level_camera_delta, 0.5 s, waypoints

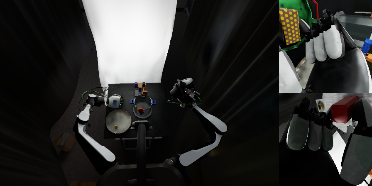R 349 943 592, 4 100 -4, -44 -2 -90, 26, tips 39 97 69, 43 48 76, 23 76 1, 39 72 -12, 53 71 -25. L -180 1135 655, 1 97 22, 99 3 -16, 26, tips 33 -98 76, 36 -49 83, 15 -76 10, 30 -76 -4, 44 -76 -15. Camera 1157, 1 84 54, 100 -1 0

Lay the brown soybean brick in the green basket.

R500501500500500500474t500500500i500500500m500500500r500500500 L500500499500501499507t500499500m500500500r500500500
